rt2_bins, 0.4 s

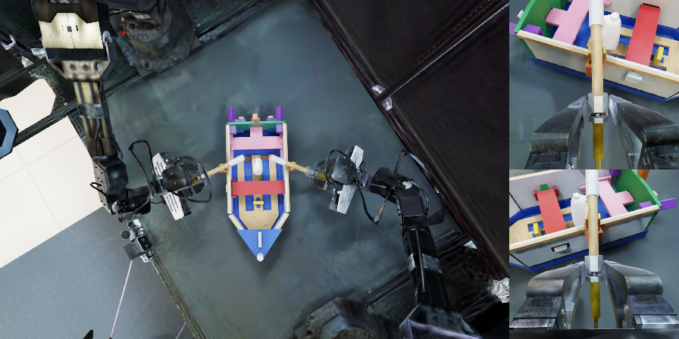R 148 -70 93, -50 59 -63, 76 65 1, 20. L -79 60 92, 77 -13 -63, -16 -99 1, 19. Camera -4 -55 863, 5 8 -100, 85 -52 0

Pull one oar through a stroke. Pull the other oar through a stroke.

0 130 129 131 118 116 137 255 127 131 131 134 145 120 255
